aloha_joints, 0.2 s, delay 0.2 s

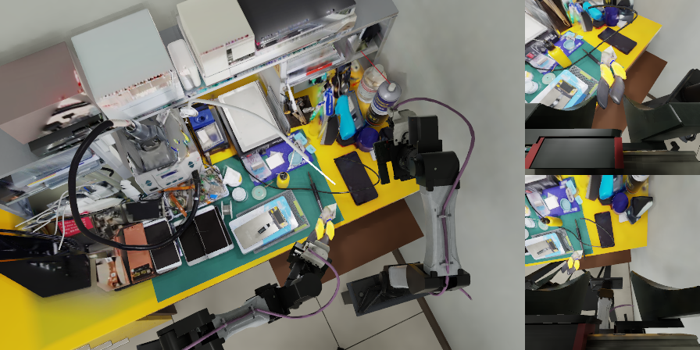R joints -11 85 107 -88 -5 -9, 267 -354 289, 41 0 -91, -2 -100 -1, 83. L joints -82 100 51 21 -35 -16, 154 -120 99, 67 -63 -39, -69 -72 -1, 53. Camera 22 52 1463, 26 -7 -96, -27 -96 -1
[-1.425, 1.742, 0.889, 0.366, -0.608, -0.278, 0.61, -0.196, 1.488, 1.865, -1.531, -0.080, -0.149, 0.95]

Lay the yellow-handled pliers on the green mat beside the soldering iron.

[-1.445, 1.826, 0.891, 0.435, -0.648, -0.304, 0.14, -0.203, 1.486, 1.908, -1.521, -0.105, -0.155, 0.96]
